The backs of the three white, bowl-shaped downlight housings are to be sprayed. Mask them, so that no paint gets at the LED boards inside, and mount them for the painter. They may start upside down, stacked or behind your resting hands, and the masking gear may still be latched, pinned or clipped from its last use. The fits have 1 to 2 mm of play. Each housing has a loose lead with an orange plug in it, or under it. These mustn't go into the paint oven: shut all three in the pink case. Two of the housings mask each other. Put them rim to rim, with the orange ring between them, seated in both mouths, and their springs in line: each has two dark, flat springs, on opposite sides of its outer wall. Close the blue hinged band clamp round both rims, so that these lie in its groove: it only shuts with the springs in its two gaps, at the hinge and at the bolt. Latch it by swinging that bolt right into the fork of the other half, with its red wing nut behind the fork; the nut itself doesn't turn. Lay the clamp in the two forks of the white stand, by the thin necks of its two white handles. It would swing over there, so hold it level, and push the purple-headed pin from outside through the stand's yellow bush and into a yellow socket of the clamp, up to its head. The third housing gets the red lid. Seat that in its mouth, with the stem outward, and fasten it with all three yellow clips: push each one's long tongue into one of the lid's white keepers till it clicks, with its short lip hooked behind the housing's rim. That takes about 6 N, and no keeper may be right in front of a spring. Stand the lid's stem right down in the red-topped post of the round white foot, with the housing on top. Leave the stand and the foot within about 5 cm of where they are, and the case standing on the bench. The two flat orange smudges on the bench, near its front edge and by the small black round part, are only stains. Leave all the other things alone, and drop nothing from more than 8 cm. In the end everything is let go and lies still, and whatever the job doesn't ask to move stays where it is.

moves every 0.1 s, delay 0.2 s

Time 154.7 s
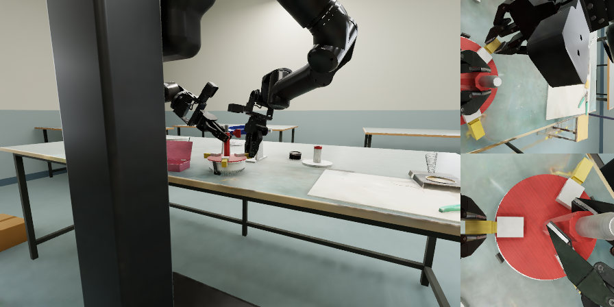C510 R519541468477597489457500590016e560462398 L499523457576557468460501408020e376462482

R502500501
R502500501
hold
hold
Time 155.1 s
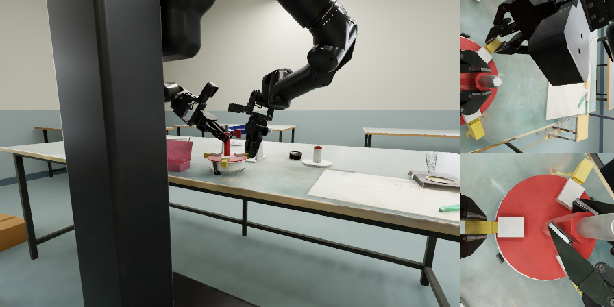C510 R519541468477597489457500590016e560462398 L499523457576557468460501408020e376462482

hold
R501499500
R500499500
hold
R499499500
R499499500500500500518
R499499500500500500518
R499498500500500500515 L500500500500500500521
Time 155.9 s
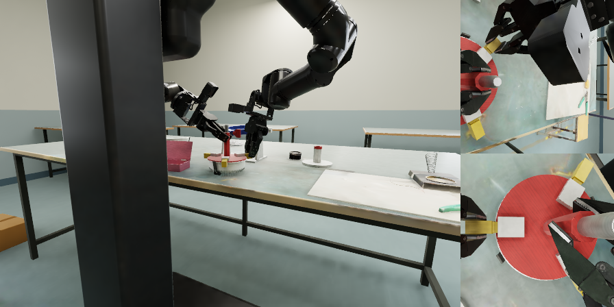C510 R519541468478597489458501591022e560462398 L499523457576557468460501408020e376462482

R499497500500500501505 L500500500500500500521
R501488501 L501499500499500500518
R503479502 L503495497499501499505
R503475503502502504500 L498491500
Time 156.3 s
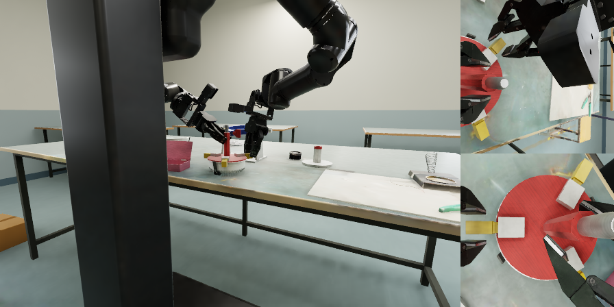C510 R519540467477597488458501591032e561461397 L498525458575558468461500408039e375462482

R501476501502505507500 L493486503
R498486497502508510512 L484481510
R493495493503509514512 L478478514500500500500
R495500492501506510509 L485484511
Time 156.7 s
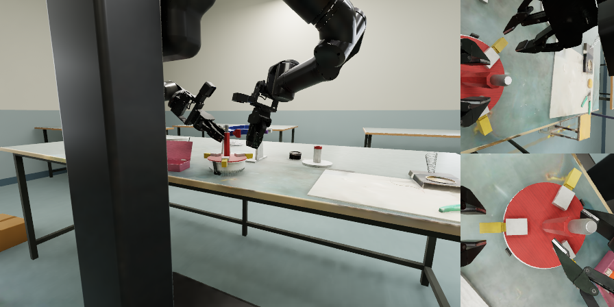C510 R520531469468595493464495593035e563459393 L494522459574558467460499408040e372459483

R496500492501507509500 L488489516500499502493
R492499494502509512500 L483492522499498505493
R495500492501506509500 L487493522501498504494
R495500493501506510500 L489494521501498505500e496484509
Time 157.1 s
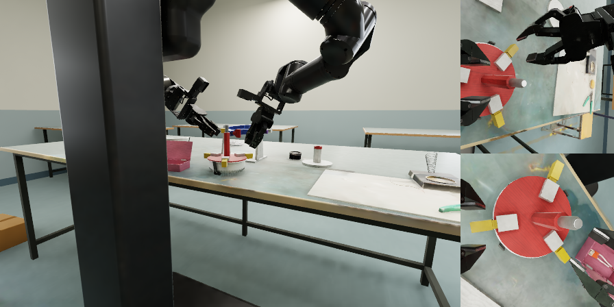C510 R518531466453588500476487596043e564459387 L485519466571562468462496407034e366452485

R493499494502509513500 L485496524499498507500e497483510
R497501492501507509500 L488496523500498506500
R495501492501507510500 L488497523500497506500
R493499494502509513500 L485497526500497508500
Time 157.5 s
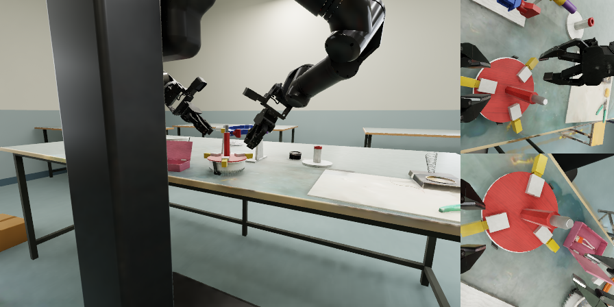C510 R516531464441580509489482598043e564459380 L478519476565570471467491406032e364446488

R497501492501507509500 L489497524501498506500
R496501492501507509500 L490496525500498505500
R493499494502509513500e494505484 L485498527499497507500
R495501492501507510500e493506487 L488497526501497506500
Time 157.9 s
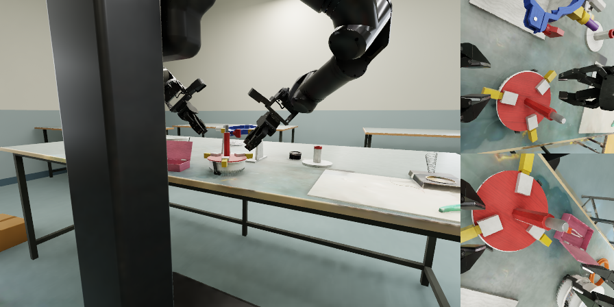C510 R514531462431570518504478597043e564459375 L471520485557577472471487405032e363442489

R495501493501507510500 L489497524501498506500
R493498494502508513500 L485498526499498508500
R495501493501507510500 L488497524500498506500
R495501493501507510500 L489496524501497506500
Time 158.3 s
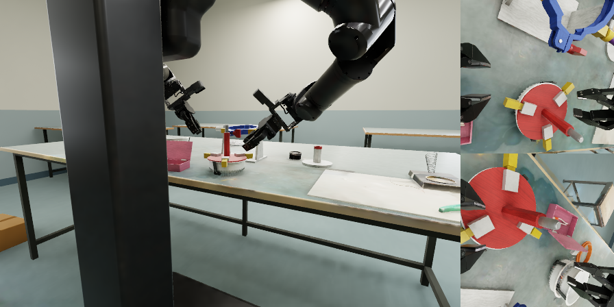C510 R512531460424559527516477596043e562460371 L464521494549583473476484404032e363440491

R494498494502509512500 L485498527500497508500
R495501494501507510500 L490497524500498506500
R494501493501507510500 L490497524500498505500e506492508
R495498495502509513500 L486498525500498507500e507491509
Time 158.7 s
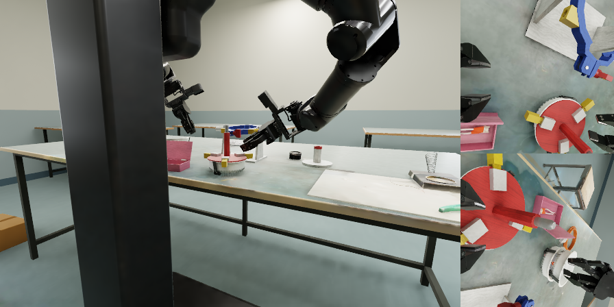C510 R511531458420548536529478593043e559462367 L457521504541588476482482403032e364437493

R495500493501507510500 L488499523500498507500
R495501494501507510500 L489498524500498506500
R495498494503509513500 L487499526500498508500
R495501494501508510500 L489499523501498506500
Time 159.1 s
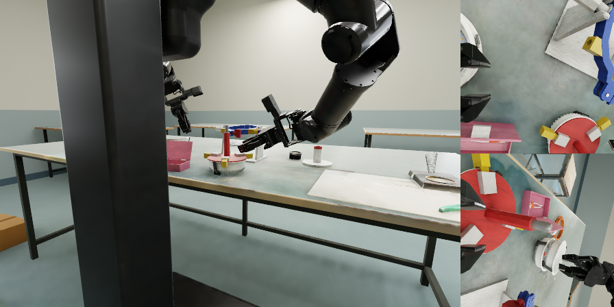C510 R509530456418532548544481588043e555465364 L449522514530592476489478403032e367435496

R494502493501508510500 L491499522500498506500
R495498495503509512500 L485500526499498508500
R495501494501507510500 L490498523500498506500
R496500495501507510500 L489499523500498506500
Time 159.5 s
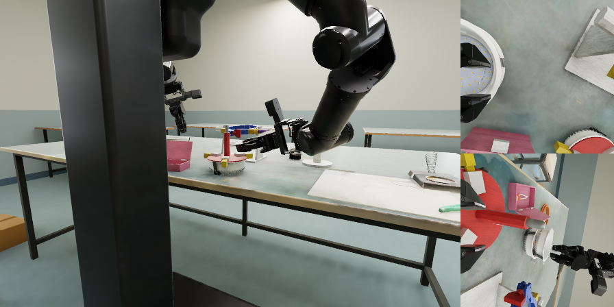C510 R507530454420518557556486582043e550469363 L443522524520595477495477403032e370434498

R496498495502508512500 L487500524500498507500
R494501493501507511500 L489500522500498507500
R495501495501506508500 L493499518500499505500
R496500496501505507500 L494499516500500504500
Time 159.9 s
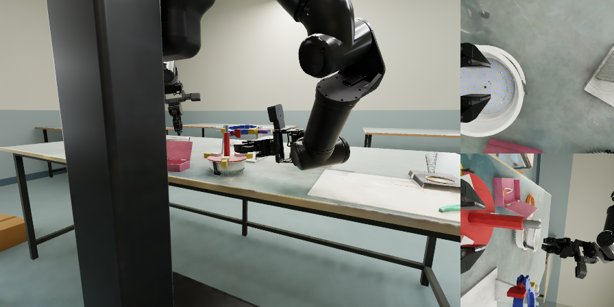C510 R506530452425506565565493576043e544473362 L436523533511597477501476403032e374433501

R497499496501505507500 L495499514500499504500
R498499497501504505500 L498499511
R497500497501503504500 L499498508500500502500
R499499499501502504500 L499498507
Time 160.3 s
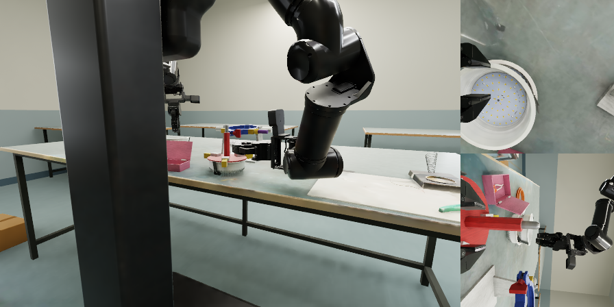C510 R505530451428499570570497572043e539475362 L433523538506597476505476403032e377433502

R499499499500502503500 L502499505500501501500
R499499499500502502500 L501499505
R498499498500502502500e492503497 L502499504500501501500
R498499499501502503500e491503498 L502498505
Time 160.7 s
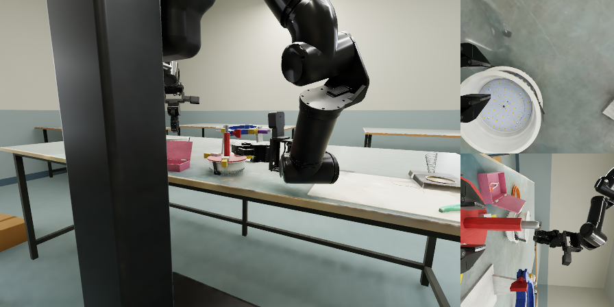C510 R505530450430497571571498570043e537476362 L431523540504597476506476403032e378433503

R499499499501502503500 L503498504500500500500
L503499504
L504499501
R499498500 L505498500
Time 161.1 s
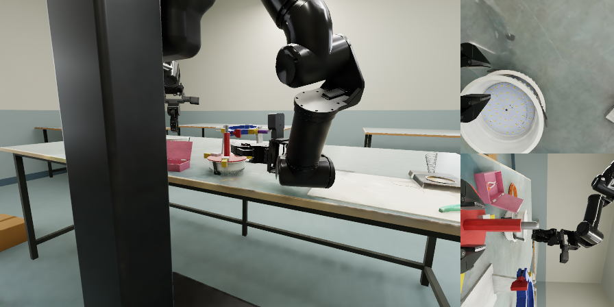C510 R505530450431495573573500569043e535477361 L430523542502597476507476403032e379433504

R499498500 L505498500
L505498500
L505498500
L505498500
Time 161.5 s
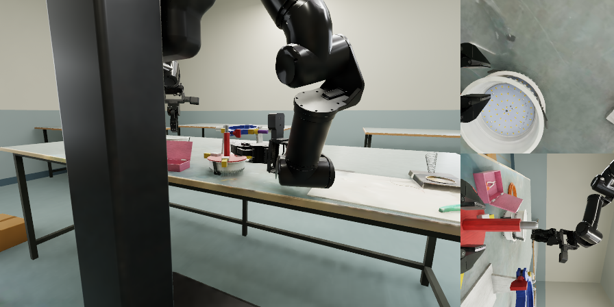C510 R504530450431494573573500569043e535477361 L430523542503597476507476403032e380433504

L505498500
L504499500
L502500500
L501500500
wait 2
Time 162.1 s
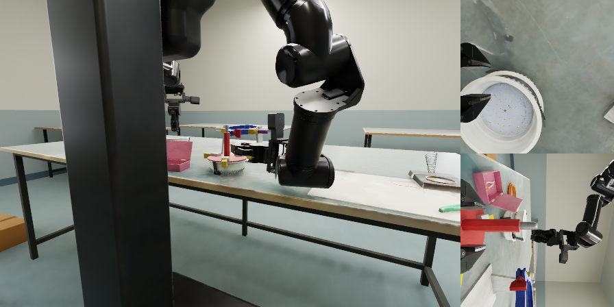C510 R504530450432494573573500568043e535477362 L431523542503597476506476403032e380433504

R498501502 L501502499
R496501503 L501505499
R491501507 L501512497501501500500
R489501511 L501517496502500500500
R486500514 L501519495
R488500513 L501516495501500499500
R490500511 L500513496
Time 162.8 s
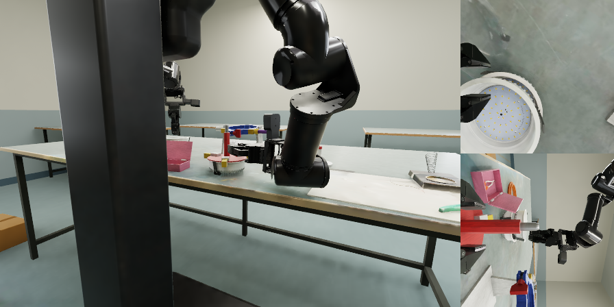C510 R500530454432495573573500568043e533478363 L432529541503598479505479402032e380435503

R492500509 L500508497
R493500507 L499505499
R494500506500501500500 L501503499
R495500505 L500503499
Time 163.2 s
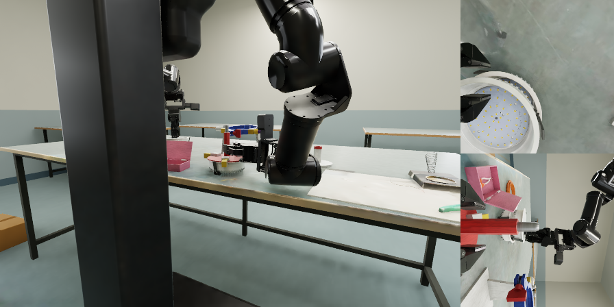C510 R497531457432494573573500568043e532479365 L431532540503598479505479402032e380437502

R495500504 L501503499
R497500503 L500502499
R497500504
R497500504
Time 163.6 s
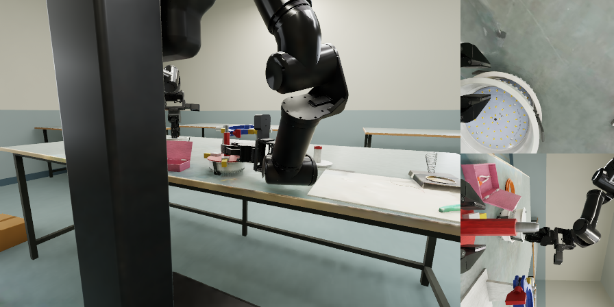C510 R495531458432494574574501568043e531480365 L431533540503598479505479402032e381437502

R497499504
R498500503500499500460 L501501499500500499468
R499500502500499500460 L500501500500500499468
R500500501500500500467 L499500500500500500479
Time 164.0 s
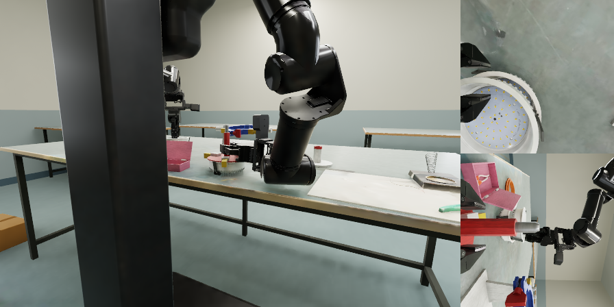C510 R495531459432495573573501568033e531480366 L432533540504598479505479402021e381437502

R499500500500500500479 L499500499500500500493
R499500501500500500479 L499500500500500500493
R499500500500500500479 L499500500500500500493
hold
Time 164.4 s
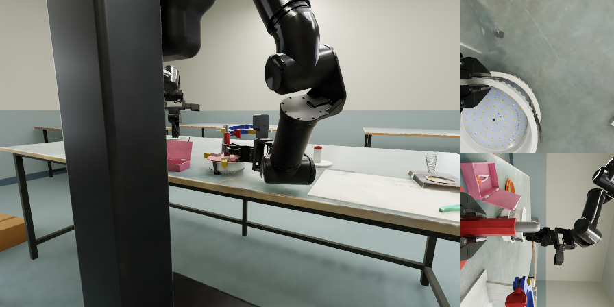C510 R495531459432494573573501568022e531479365 L432533540504598480505479402008e380437502

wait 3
R501496499 L499497500
R503493498 L499493500
R509485495 L500484500
R512478494 L501476501
R520471493504502496490 L501472504
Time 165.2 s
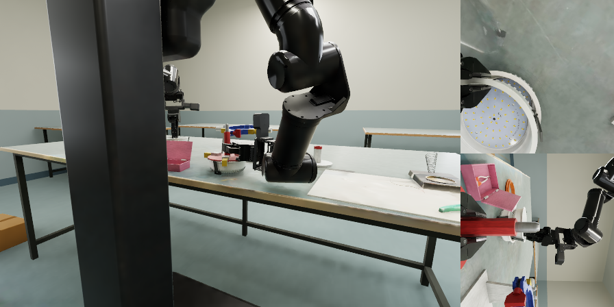C510 R496528458432495573573502568022e535477361 L431529539504598479505479402008e379435502

R525467493506503493490 L501472506
R527470495508505489490 L500471507
R526475497509506486490 L500471507
R522480498509507485490 L500472507
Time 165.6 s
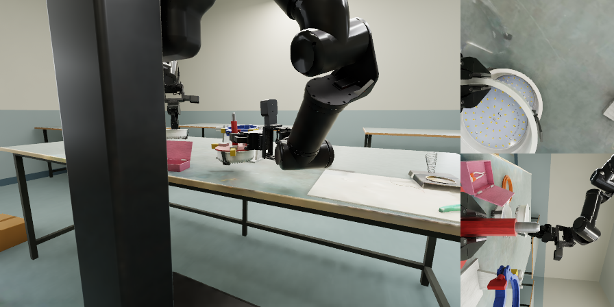C510 R504518455435497576576490565022e541471354 L431520541504598479505479402008e377431503

R521482500510507484490 L501473507
R520484501509507484490 L506478500501498500493
R523485502509507484490e499491485 L510483494501496500493
R524485502509507484490e498492486 L517489486500495500493
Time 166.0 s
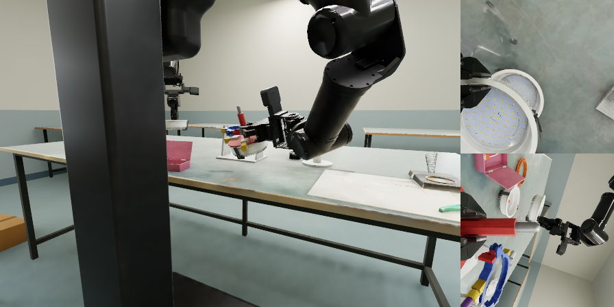C510 R512512455443502582576465555022e545465348 L431510542504598480506479402008e376428503

R524485503509508484490 L520492483501494500493
R524486504508507484490 L522495479500495499493
R525487504507506484490 L521496479500495499493
R526487504507506483490 L522497480500494500493e512509503
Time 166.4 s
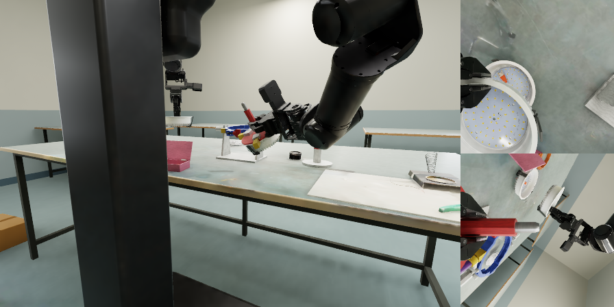C510 R521508456452506587570442542022e545461342 L437507535505598481515480403008e378428504

R526487504507506482490 L522497479500494500493e514495507
R526487505507506483490 L521496481500494500493
R526488506506506483490 L519493485501493500493
R526489506506506482490 L520494484501493500493
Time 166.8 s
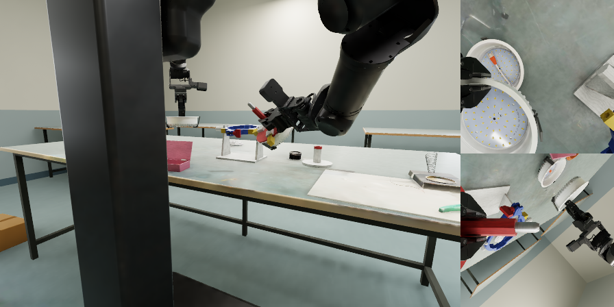C510 R533505457462510592553421531022e546457338 L446507525507598480524479405008e383429506

R526488506506505482490 L519496484501493500493
R527489507505505482490 L519498483501494500493
R527489508505506482490 L519500482500494500493
R527490508505506482490e493502497 L518501481500494500493e506486505
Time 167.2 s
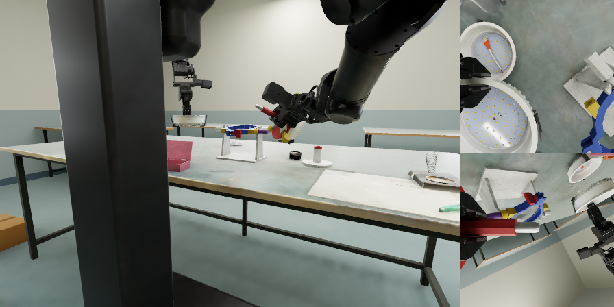C510 R543502459472514595532408522022e545456336 L453505517508598483533481408008e387427508

R526491508505505482490 L517502481500494501493e505482505
R528490508505505482490 L515500482501494502493
R527490509504505482490 L516501481501494501493
R526492509504506482490 L517501479500495500493
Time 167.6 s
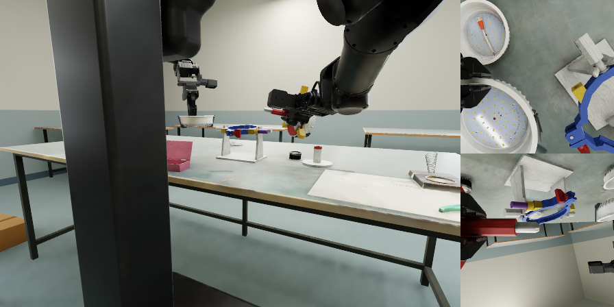C510 R554501462483515597508402517022e543456335 L461506509510598484543481412008e389425509

R525492510504505482490 L518501479500495500493
R526492511503505482490 L519502479500494501493e509498503
R527491511503505481490 L518503478500494501493e509498503
R525492511503505481490 L517503479500495501493
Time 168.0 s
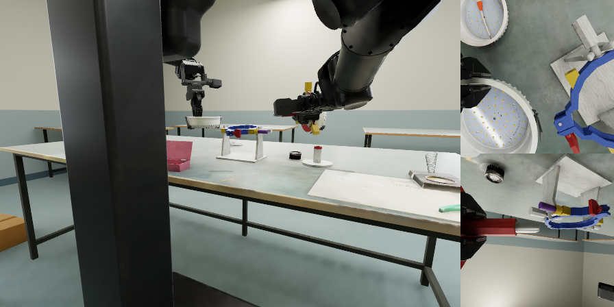C510 R564500464494516599482403515022e542458336 L468507501510598485551482416008e391425509

R524492511502505481490 L518502478500495500493
R523493512502505482490 L519503478500495500493
R522494512502505482490 L518504476499495500493
R521496512501505481490 L518505477500495500493
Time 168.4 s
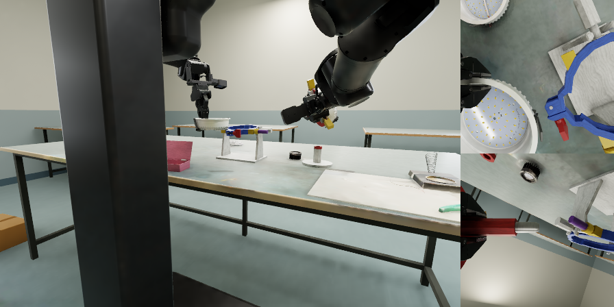C510 R572499467504516599460410516022e542460337 L474508495511598487558483420008e394426509

R521497512500505481490 L517505477500495500493
R520497512500505482490 L517505476499494500493
R520497512500505482490 L517506476499494501493
R518498512499505482490 L518506476499495501493e517506500
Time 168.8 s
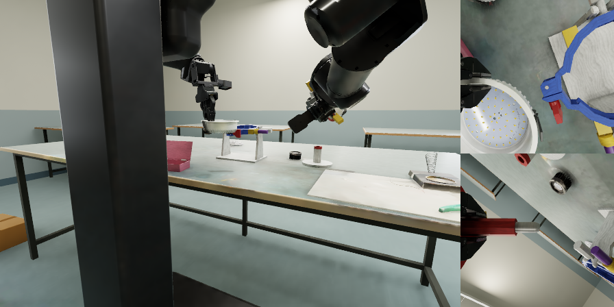C510 R580499471515514598439424520022e541463341 L481510487512599488565483426008e398430509

R517498512499505482490 L518506476500495500493e518506500
R516498512499505482490 L515508480500495500493
R515498512498506482490 L513510482500495500493
R513499512498506482490 L508517488500495501493
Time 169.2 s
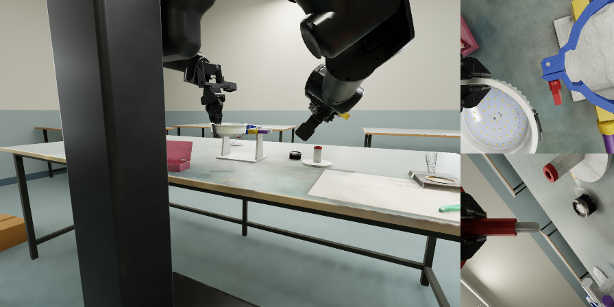C510 R587501475525513596423443528022e541466345 L488513478513599489572483432008e404434509

R512499512498505482490 L504522492500495501493
R511500512497505482490 L501527496500494501493
R511500512497506482490 L501528497499494500493
R508500512497506482490 L500528497500494500493
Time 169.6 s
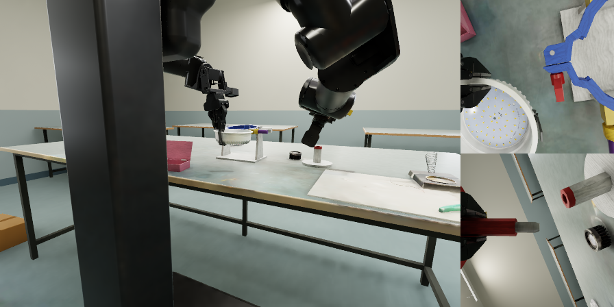C510 R591502478536511593413467537022e541469350 L490521476513599491577484438008e407439507

R506501512496505484490e504505514 L500525498500494500493
R504499509498503490490e505502510 L500516496499497500493
R503499510499502493490 L501513498500498500493
R502501510499503493490 L502512499500497500493
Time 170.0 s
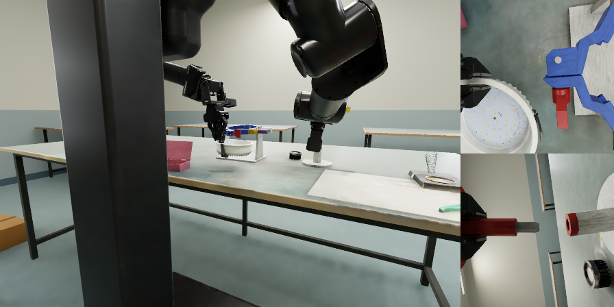C510 R594505482544508589411489545022e541472356 L490531475513599492582485445008e407444505

R501501510500502494490 L501512498
R501500509500501495490 L501510499500498500493
R502498506500502497490 L502507499
R501497506 L501505498
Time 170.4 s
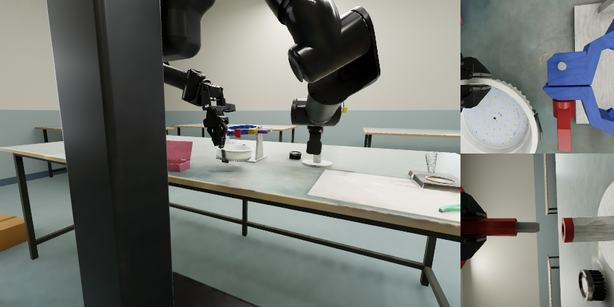C510 R593507485547507588412497547022e540474359 L490535475513599492584485448008e408446504

R501498506 L502503499
R501499506501500498490 L502503499500499500493
R501498506 L502503499
R500498506 L501503498
